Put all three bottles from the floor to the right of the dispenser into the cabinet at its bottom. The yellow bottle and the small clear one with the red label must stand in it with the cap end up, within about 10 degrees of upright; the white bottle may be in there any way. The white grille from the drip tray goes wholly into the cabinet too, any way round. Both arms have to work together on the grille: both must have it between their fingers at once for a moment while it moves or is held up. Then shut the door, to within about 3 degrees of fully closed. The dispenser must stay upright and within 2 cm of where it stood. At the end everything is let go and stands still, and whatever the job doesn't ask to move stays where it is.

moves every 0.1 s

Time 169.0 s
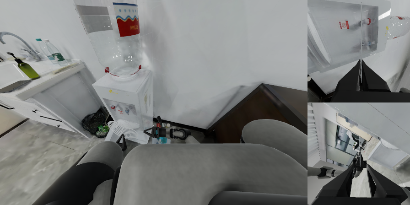C546 R491640320400499508503588546035e584609248 L453645314516456588499411455002e434591221

R548476523501516502500
R542475524500519503500
R541473529501521502500
R539470532502523502500
R538469533502523503500
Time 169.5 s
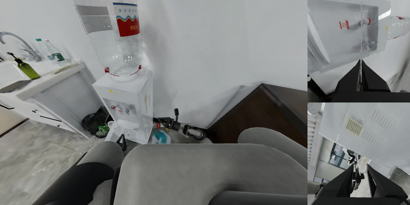C546 R514625335410496543518588545035e587609236 L453645314516456588499411455002e434591221

R538469534502524504506
R538466536502525504506
R538465536502525504509
R539465537503525504506
R535469533503522504507
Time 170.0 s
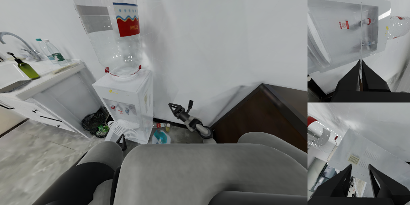C546 R533609353436490576531588537046e577612231 L453645314516456588499411455002e434591221

R531473529503519504500
R522480521502513503500
R516484515502510502500
R509491508501505501500
R503495504
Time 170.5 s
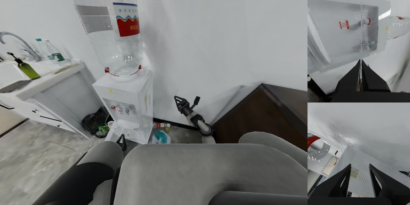C546 R542603360451487586534588532049e571613233 L453645314516456588499411455002e434591221

R501498502
R501498502
R500498502
R500498502
hold
hold
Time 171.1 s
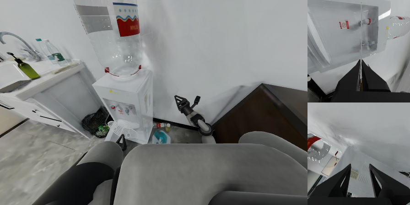C546 R542602361452487587534588532049e571613233 L453645314516456588499411455002e434591221

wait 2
R500509500e500508500 L500508500e500508500
R500516500e500515500 L500515500e500515500
R499521500e500521500 L500521500e500521500
R500523500e500522499 L500522500e500522500
R500523500e500522499 L500522500e500522500
